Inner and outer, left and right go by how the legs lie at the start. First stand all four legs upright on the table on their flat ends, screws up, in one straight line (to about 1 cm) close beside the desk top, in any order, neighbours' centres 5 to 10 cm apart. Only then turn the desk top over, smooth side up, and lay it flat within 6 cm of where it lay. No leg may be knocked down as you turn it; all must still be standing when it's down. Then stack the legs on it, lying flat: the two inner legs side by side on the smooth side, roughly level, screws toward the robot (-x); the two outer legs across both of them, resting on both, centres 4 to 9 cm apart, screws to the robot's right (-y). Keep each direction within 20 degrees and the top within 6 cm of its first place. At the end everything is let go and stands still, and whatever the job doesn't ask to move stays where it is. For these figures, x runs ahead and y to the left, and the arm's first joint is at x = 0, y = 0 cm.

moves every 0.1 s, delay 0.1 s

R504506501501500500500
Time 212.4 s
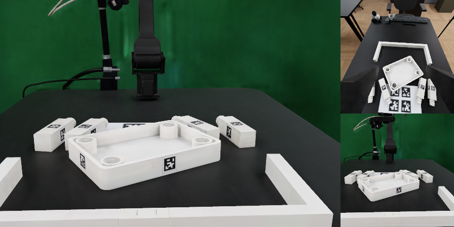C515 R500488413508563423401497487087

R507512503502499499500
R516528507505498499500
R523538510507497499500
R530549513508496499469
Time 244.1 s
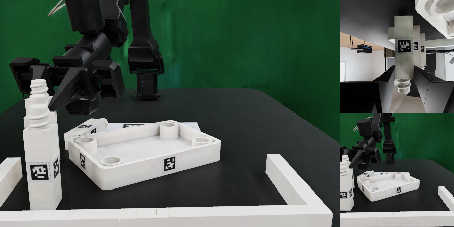C515 R458535381473539412596499471026

R500508500
R500506500500500500504
R500503500
R500502500500500500521
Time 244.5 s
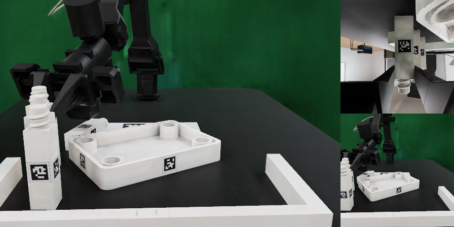C515 R458537381473539412596499471026

R500501500500500500520
R500501501500500500512
hold
hold
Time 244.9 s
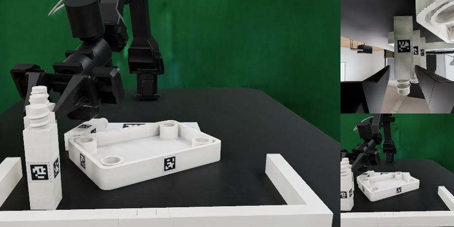C515 R458538381473539412596499471045

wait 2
R502499503
R503498507
R506497518503500499500
R508497526506500498500
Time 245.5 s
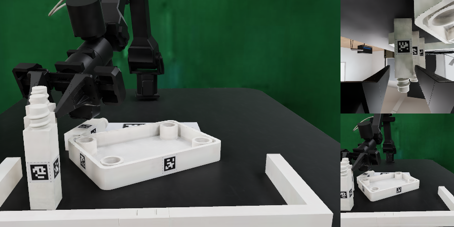C515 R459537385474540412596499471045

R511502535517499495500
R512507540526498493500
R514513545538498490511
R514517547545498487511
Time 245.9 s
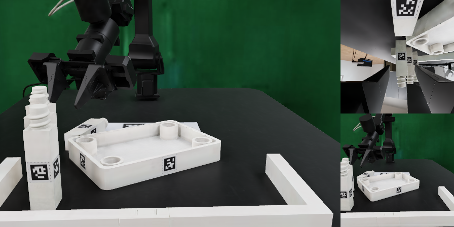C515 R463539400480569430596500472052

R513517546545499487500
R512515541540499487500
R508509528528499491500
R505505518518500494500
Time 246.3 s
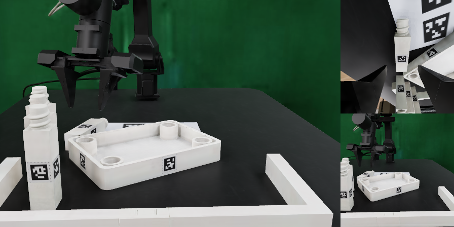C515 R468544417495597478596499473056

R502503507507500498500
R501501502
hold
hold
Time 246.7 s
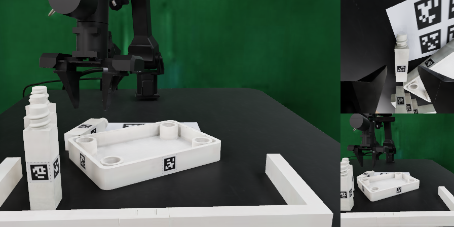C515 R468545418497599484596499473056

hold
R500503500
R500507499
R500515498
R500522497
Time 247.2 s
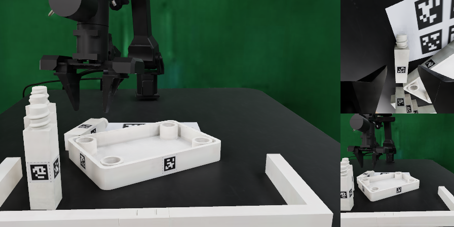C515 R468547418497599483596499473056

R500524498
R499521498
R500513499
R500507500
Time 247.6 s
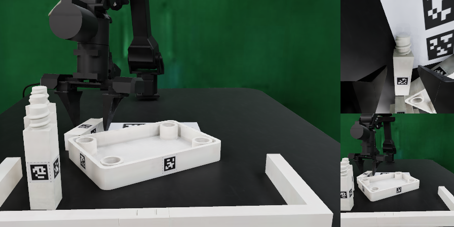C515 R468555417497599483596499474056

R500503500501500500463
R500502500501500500463
R500501499500500500478
R500500500500500500493
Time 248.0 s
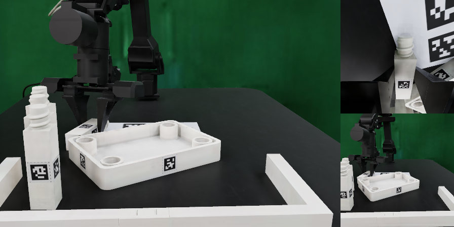C515 R468556417497599484596499474026

R500500500500500500494
R500500500500500500493
hold
R500496500
R500491500500501499490
R497485497497509497490
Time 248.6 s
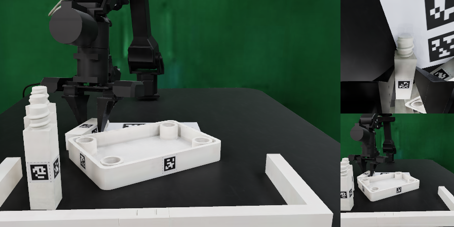C515 R468555417497599484596499474026

R494481495493515494504
R487482491487527489500
R483484488483536485500
R478486485480542481490
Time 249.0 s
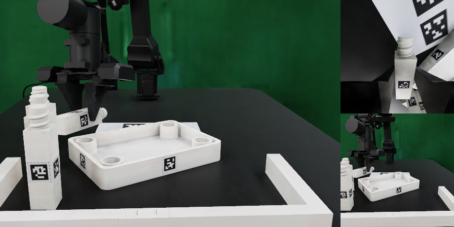C515 R463548414501595469580481444026

R476487484479543480490
R474488483479543478490
R473488482479542477504
R474488482478540474500
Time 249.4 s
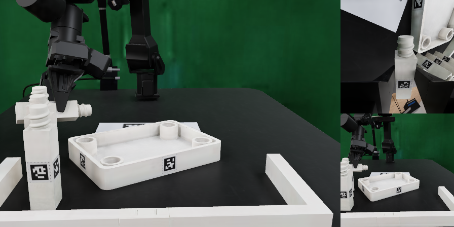C515 R453544407499582443526445421026

R474488482477539473500
R478489483476536470490
R481490485476534469490
R488491486475531466490
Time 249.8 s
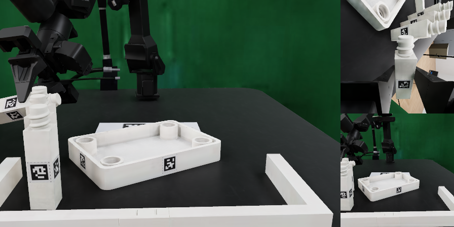C515 R444540400491561421461425446026

R493491487475529464504
R502494490474524461500
R509495492474521460500
R520498496475516458490
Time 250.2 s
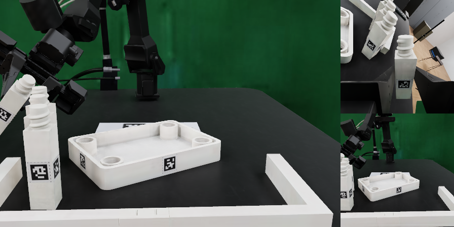C515 R444537395484537408415448494026

R527499499476512457490
R524504501482508465490
R521507501487504473504
R511508502493502487500
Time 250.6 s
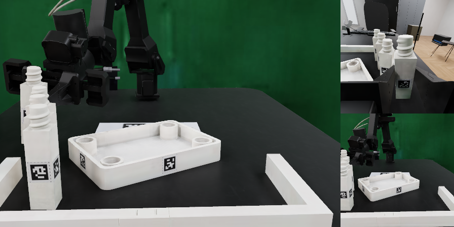C515 R453537394484520403401495515026

R505507501497501494500
R501504500500500499490
R501502500
R500500500500500500504
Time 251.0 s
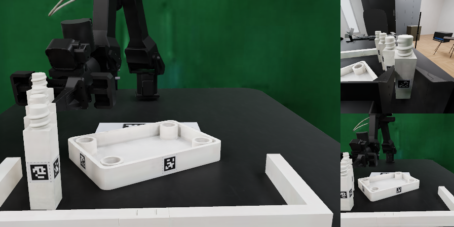C515 R454539395484518403401501516026

hold
hold
R500502500500500500490
R500503500
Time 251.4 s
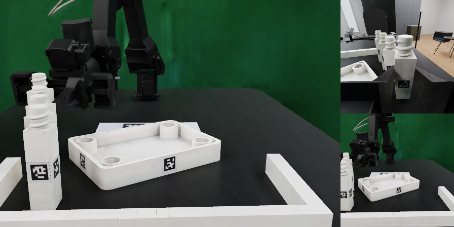C515 R454539394484518403401501516026

R500505500
R500508501500500500504
R500507501
R501504500
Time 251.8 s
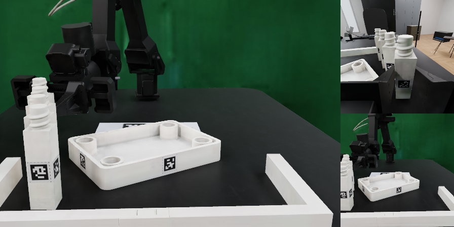C515 R454542395484518403401501516026

R500502500500500500521
R500501500500500500520
R500501500500500500513
hold
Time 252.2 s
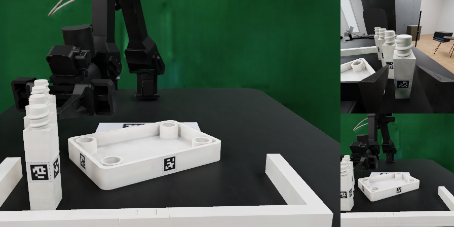C515 R454542395484518403401501516046

hold
hold
R501500504
R502498508
R509498515500499501500
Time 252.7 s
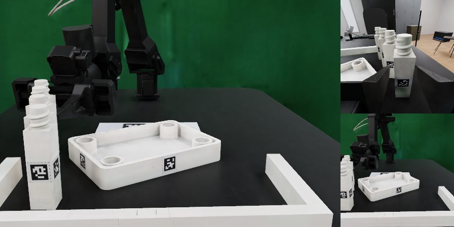C515 R455542396484518403401501517046

R515497520500497501500
R532496515500492503500
R546496507501489506500
R559496496504484510500
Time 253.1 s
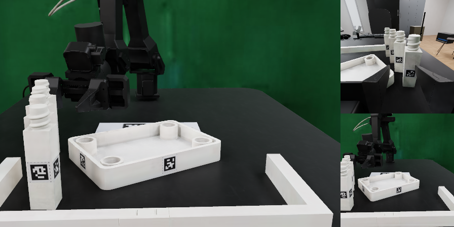C515 R467540402493517402400497507046

R563496488506482513500
R560497480512480521500
R555495475516479527500
R541498474521478535500
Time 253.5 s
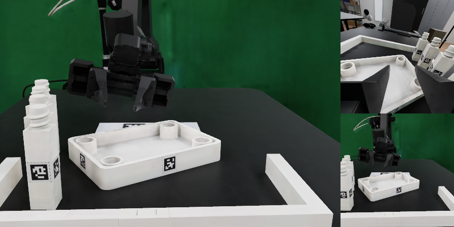C515 R490539395513534407407471476046

R531499475523477538500
R519501477523474539500
R513504480524471539500
R508507484523467536500
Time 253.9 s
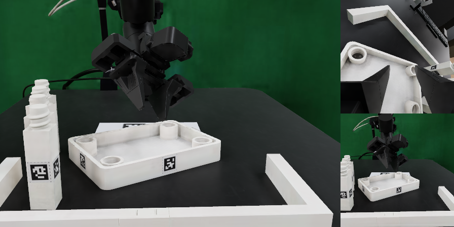C515 R499540386517569430447446434046

R507507485523464533500
R507509488522461529500
R508510490522459525500
R508512492521460520500
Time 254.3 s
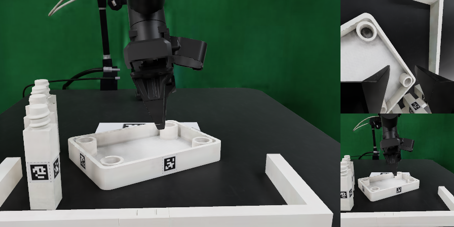C515 R502543381512593464513463408046

R507511493520462516500
R506508495514473509500
R504505498509483505500
R501502499503493502500
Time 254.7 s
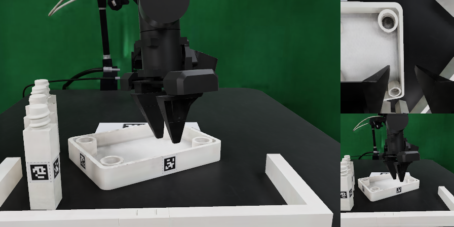C515 R505547379507599489553487416046

hold
hold
hold
hold
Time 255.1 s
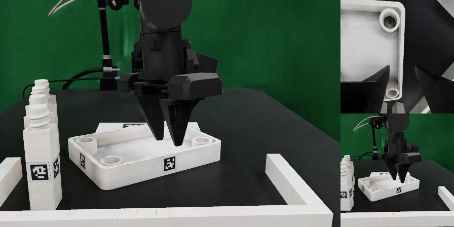C515 R505547379507599490555488417046

R501503499500500500486
R500506499500500499486
R500513499500500500495
R500519499500501501505
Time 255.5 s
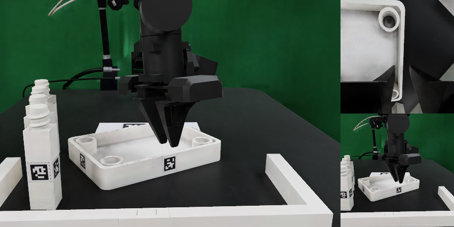C515 R505549379507599490555488417034

R500519499
R500517499
R500511500
R500507500
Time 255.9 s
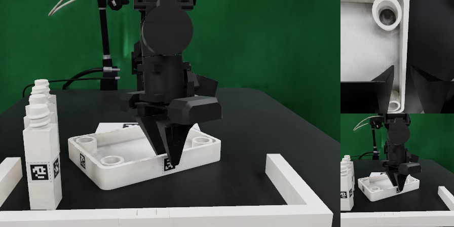C515 R505556378507599490554488417030

R501503500501500500470
R500501500500499500470
R500500500500500500484
R500500500500500500494
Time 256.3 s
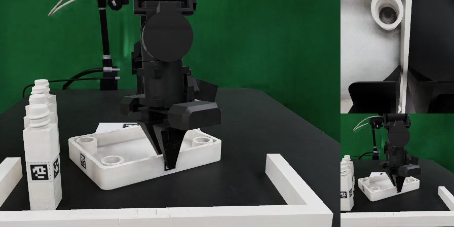C515 R505556379507599490554488417006

R500501500500500500494
R500501500500500500494
hold
R500494500499500499494
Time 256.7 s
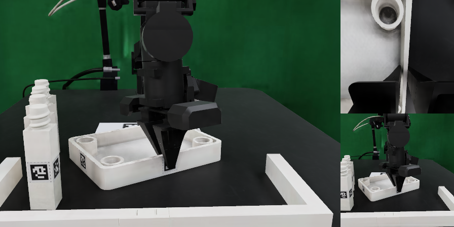C515 R505556379507599490554488417006

R500489500
R498476498492502495494
R499464496487504492495
R498460495480506488495
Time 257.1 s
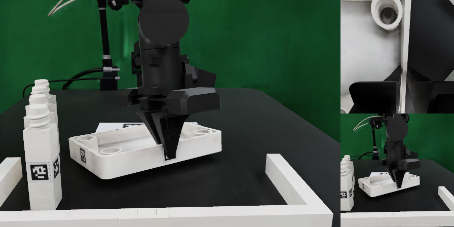C515 R504548378512597481551477417005

R496459493476506486495
R496462496473506486496
R495465499472507486495
R496470504472507487495
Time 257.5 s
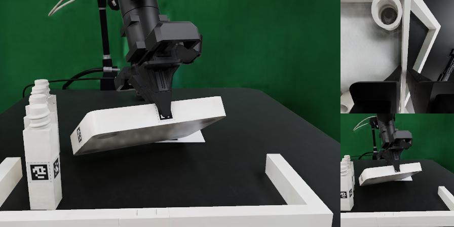C515 R503534376526581447536441428005

R495474507472506487495
R495477511472506488495
R495479513472507489495
R497484516471507490495
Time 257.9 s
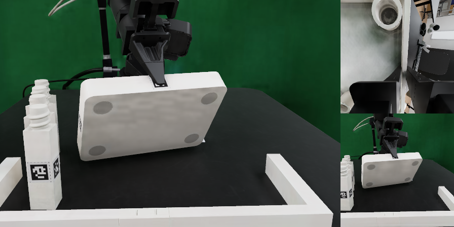C515 R501525379531549419518413454005

R498487518471507490496
R499492519473506491495
R500494519475505492495
R501497513482504495495
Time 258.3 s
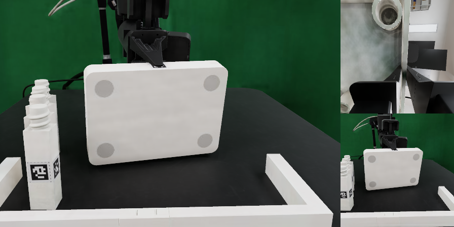C515 R501521386527511404503401489005

R501498509488503497496
R500499504495501499495
hold
hold
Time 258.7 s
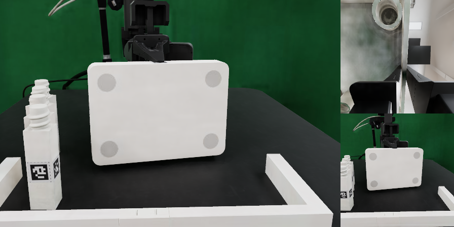C515 R501521388525501403501400499005

hold
hold
R500501500
R500503500
R500505500
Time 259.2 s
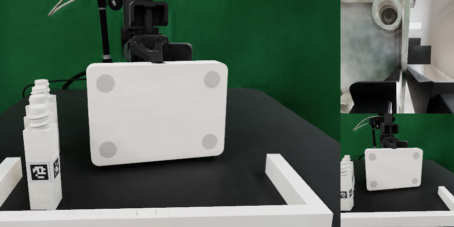C515 R501521388525501403501400499005

R500506500499499500495
R500504501
R500503501
R500502500501501500540
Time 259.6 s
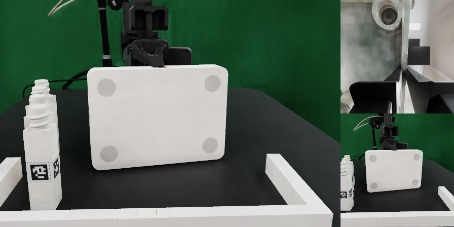C515 R501523388526500403500400500005

R499501500501501500540
R500501500500500499540
R500502500500500500538
R500501500500500500519
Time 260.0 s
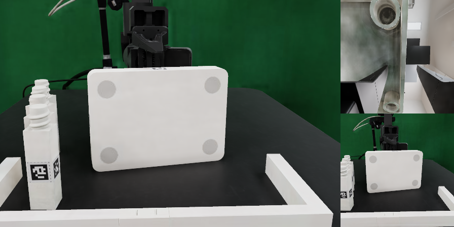C515 R501523388525499403500400501063

R500500500500500500509
hold
hold
hold
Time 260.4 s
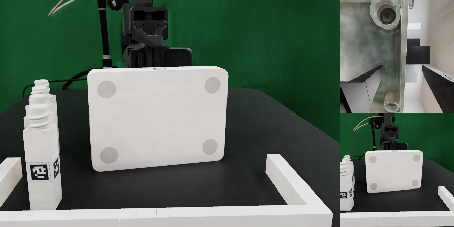C515 R501523388525499403500400501071

R500500500504500500500
R500501499508500501500
R500502498518501502500
R500503499526502503500
R500504500533503505500
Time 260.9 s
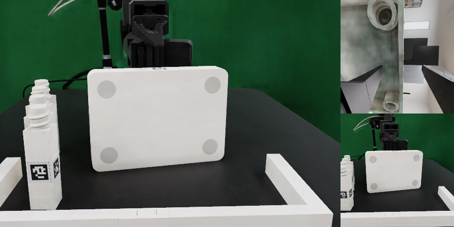C515 R501524388524522406502403478071

R500504500536502507500
R500503501537501508500
R499505502538500509500
R499505502538499509500
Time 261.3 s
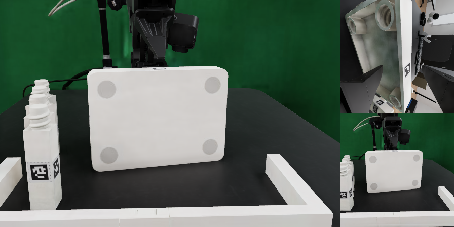C515 R501525389517568429511427433071

R500505503538499510500
R499504504536498510483
R499504505535497509483
R497503506527497507493
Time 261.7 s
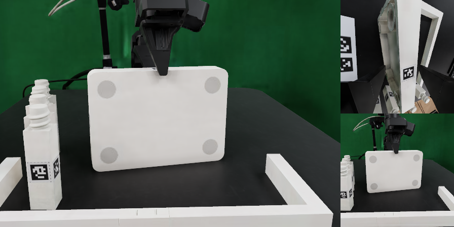C515 R501526390507596472521471407047

R498501507520497505507
R499500505510499502500
R499499505504500501500
R500500502500500500466
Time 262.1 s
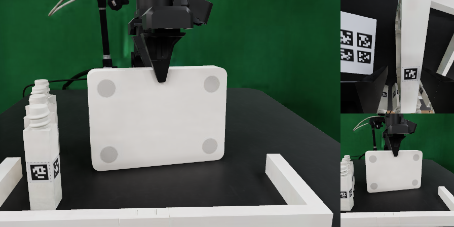C515 R500527392503599490525490404053

R499500500500500500466
R500500500500500500480
R500500499500500500492
R500501500500500500492
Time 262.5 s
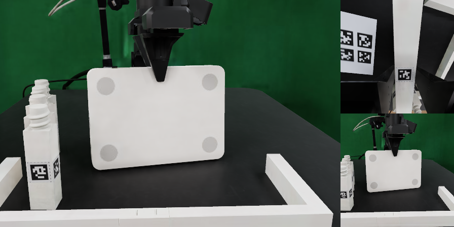C515 R500527393503599490525490404027

R500500499500500500492
hold
hold
hold
hold
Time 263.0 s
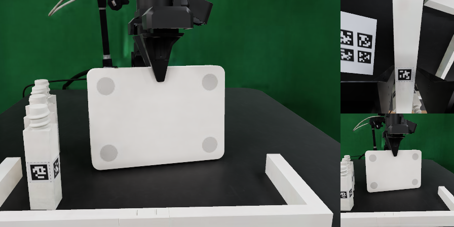C515 R500527392503599490525490404027

R500499501497500499490
R500497502494500498490
R499497503487500497490
R499497505482500495490
R498500505476500494490
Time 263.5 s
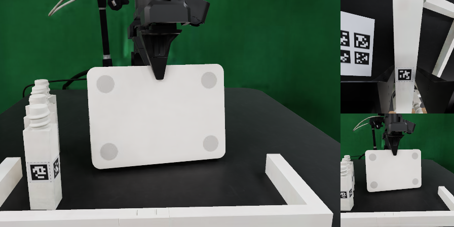C515 R500526394507597475523474406027

R498504506473500493490
R499509505472500493490
R499511504472500493490
R500515503472500493490
